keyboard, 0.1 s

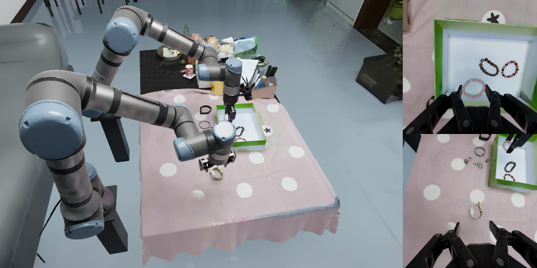R 58 878 647, -4 96 27, 96 -4 27, 76. L 141 930 1005, 0 100 0, 17 0 -98, 62. Camera 996, 0 72 69, 100 0 0

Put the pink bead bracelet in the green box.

L> r1 x14
